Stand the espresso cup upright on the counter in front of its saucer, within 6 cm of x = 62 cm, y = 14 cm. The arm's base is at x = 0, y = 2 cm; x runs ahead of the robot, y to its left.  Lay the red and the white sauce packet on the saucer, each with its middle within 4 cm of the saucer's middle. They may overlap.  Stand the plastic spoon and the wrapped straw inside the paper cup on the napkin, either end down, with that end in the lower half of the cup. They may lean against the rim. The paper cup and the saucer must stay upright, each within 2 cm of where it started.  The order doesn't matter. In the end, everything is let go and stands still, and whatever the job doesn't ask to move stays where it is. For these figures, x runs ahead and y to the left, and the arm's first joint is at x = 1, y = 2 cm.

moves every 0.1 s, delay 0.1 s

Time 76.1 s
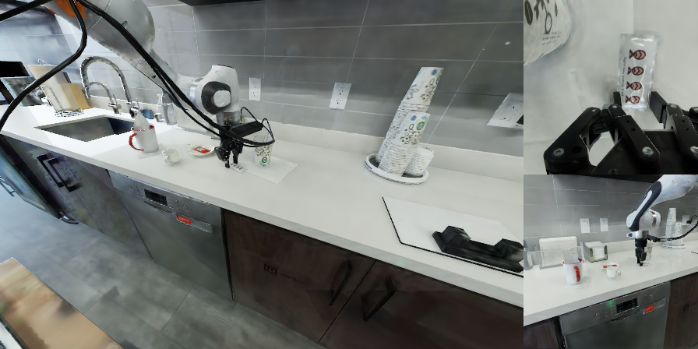C532 R470587409501600502436502423042e411475314

R474461528
R469467533
R468474535
R469479536
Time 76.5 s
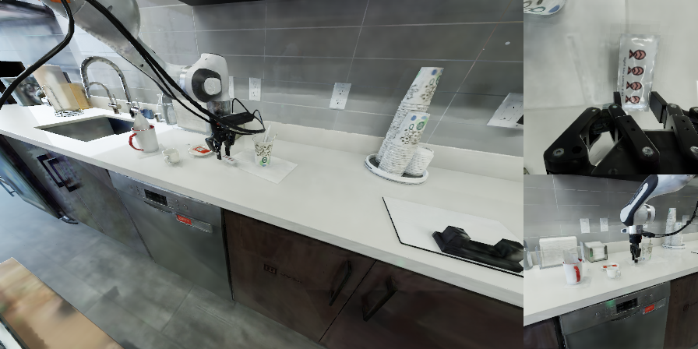C532 R461580414502600501437502423042e407472314

R480482529
R481483531
R480484534503501499490
R476484538503501499490
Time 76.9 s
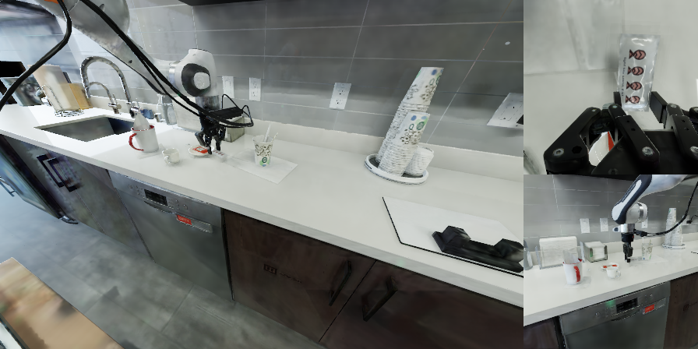C532 R450577420502600501437502423042e403472316

R482486534
R480487536
R479487537
R475486541
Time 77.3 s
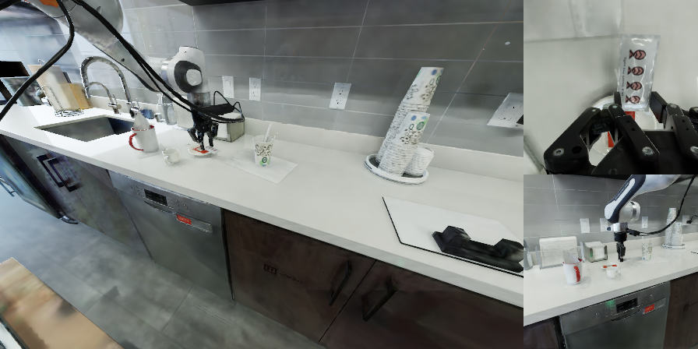C532 R441576427502600501437502422042e401474318

R481487536
R481491536
R484495534
R485497533
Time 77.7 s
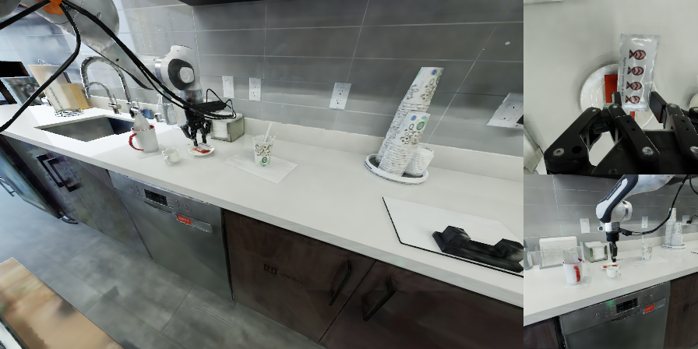C532 R432575434502600501437502422041e398476322

R487497531
R493495527
R499497522
R504499519
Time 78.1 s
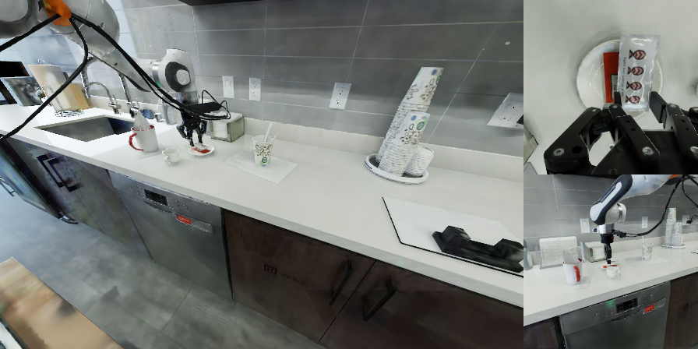C532 R426577438502600501437502422041e397480325

R506501516
R506501516
R506500516503501500490
R506500518504501500490
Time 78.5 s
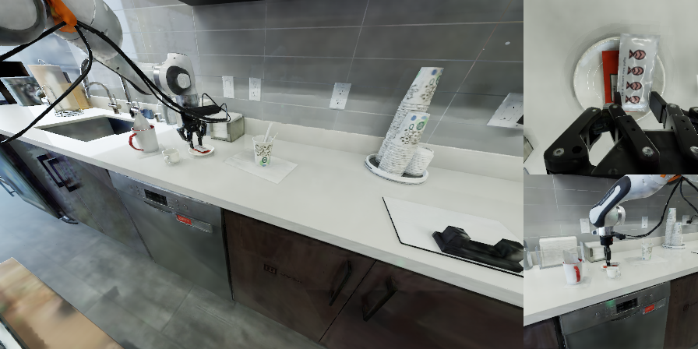C532 R425580438502600500437501422041e397481326

R506499518504501499490
R506497519504501499490
R506495519505501499490
R506492519505501499490
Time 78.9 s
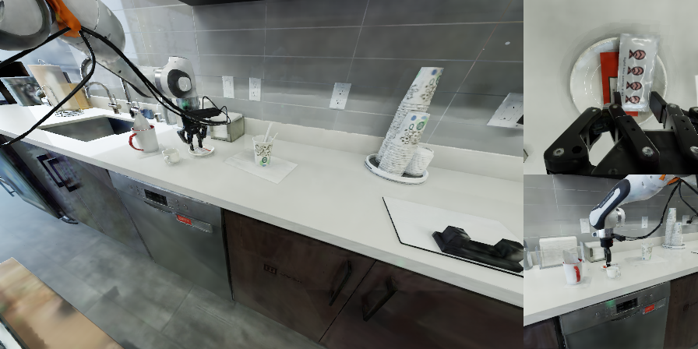C532 R425583438502600499437500423041e397483327

R506491519505501499490
R506491519505501499490
R506491519505501499490
R505492517505501500490
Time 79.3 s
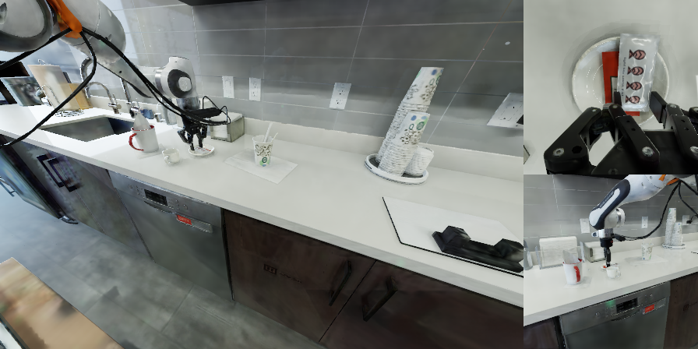C532 R426582439502600499437501423041e397483327

R504495512504500500490
R503499507
R502501503
hold
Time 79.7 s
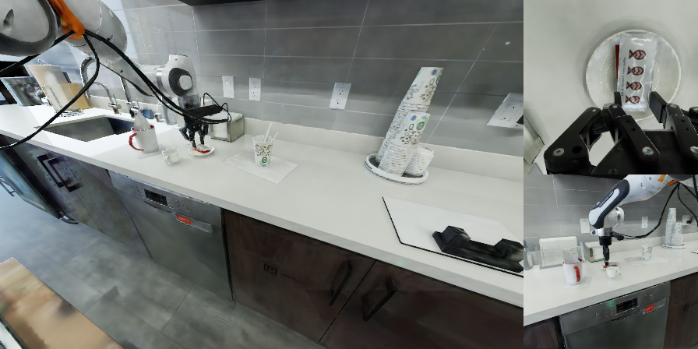C532 R427581443503600503436504423041e397484328

hold
hold
R500499499
R499499499
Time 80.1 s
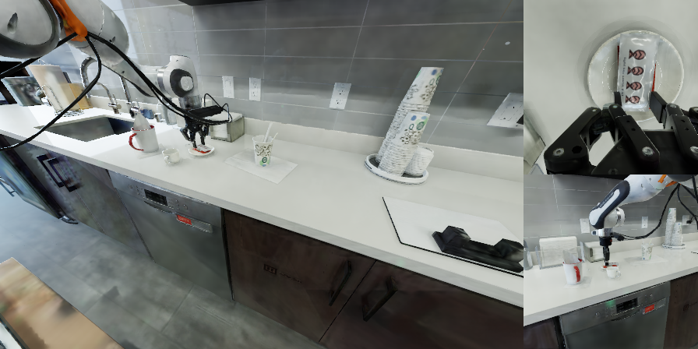C532 R427581443503600504436504423041e398485328

R499499499
R499499498
R500499498
R500499498
R500499498
R500499498499500500515
R500498498499500500515
R500485498499500500515
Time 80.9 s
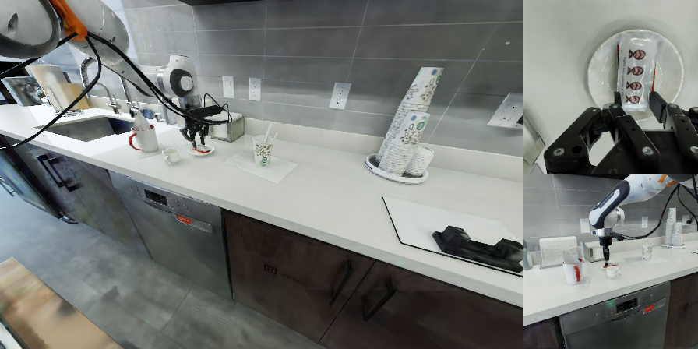C532 R427581443503600504436504423044e398484328

R500472498499500500510
R498451493
R496436487
R494437484
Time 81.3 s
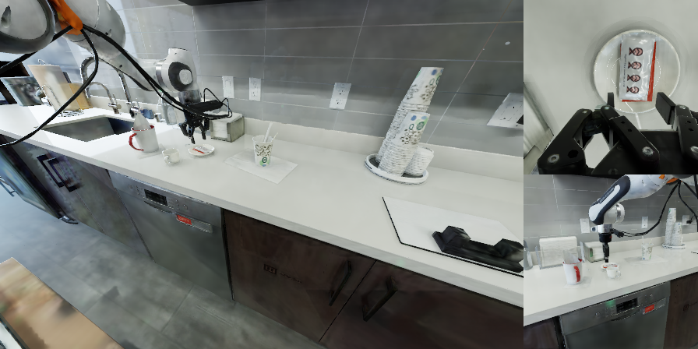C532 R428574444503600505436506423056e397482326

R492444482
R493466485
R494485488497500502500
R495498490497500502500
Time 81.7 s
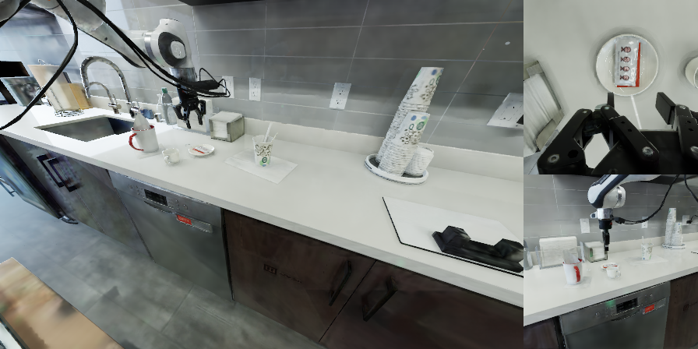C532 R427557442504600505436507423056e396476322

R495504492497500502500
R495504492497500502500
R496503493
R496502494
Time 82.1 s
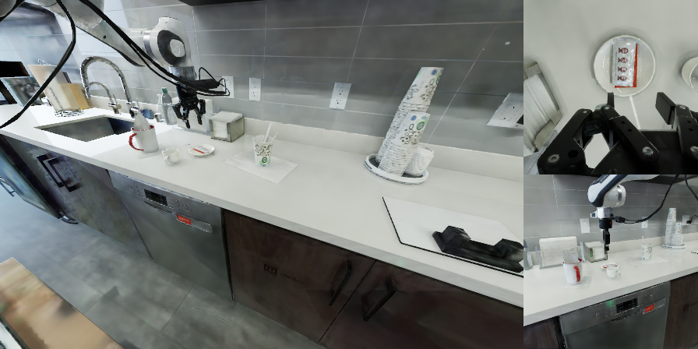C532 R427557441504600504436506423056e396476322

R497500497
R497500498
R497499499
R498499500
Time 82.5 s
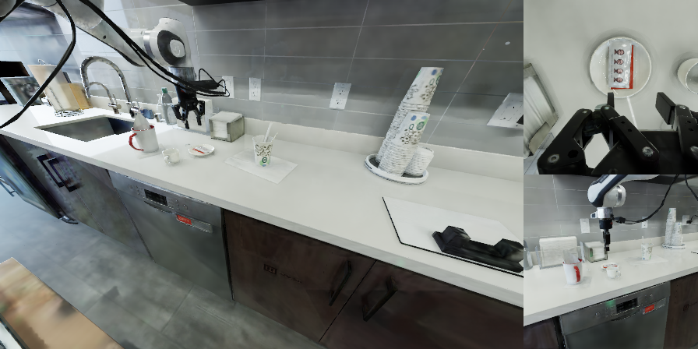C532 R426557440503600503436504423056e396476322

hold
hold
hold
hold
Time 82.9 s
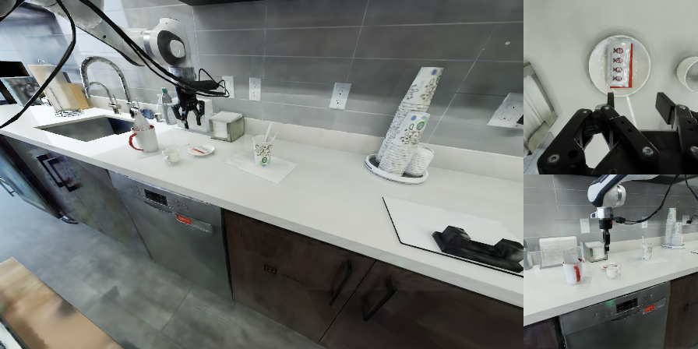C532 R426557440502600503436504423056e396476322

hold
hold
hold
hold
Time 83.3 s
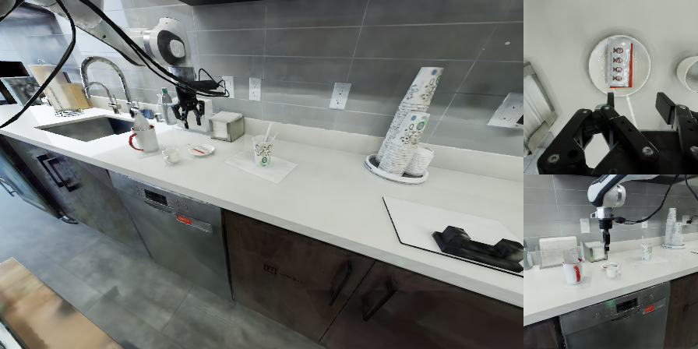C532 R426557440502600503436504423056e396475322

hold
hold
hold
hold
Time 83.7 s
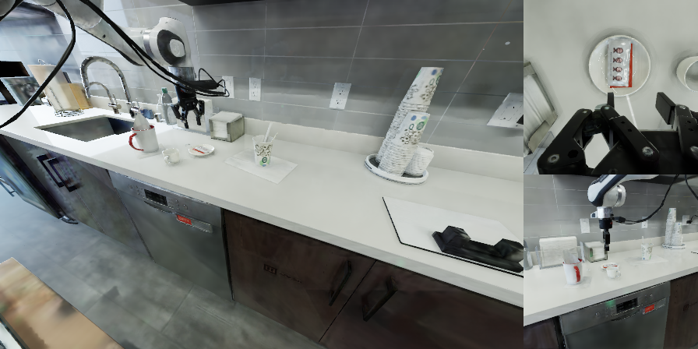C532 R426557440502600503436504423056e396475322

hold
hold
hold
hold
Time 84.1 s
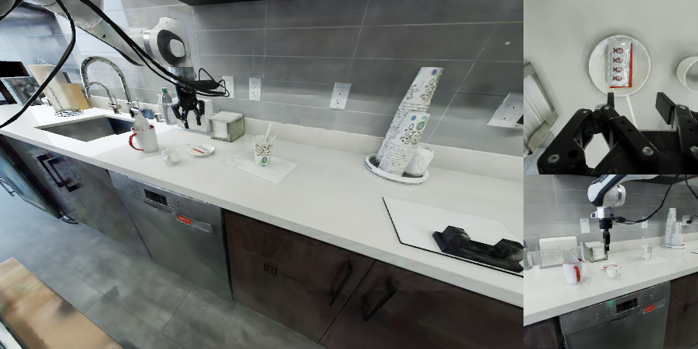C532 R426557440502600503436504423056e396475322

done
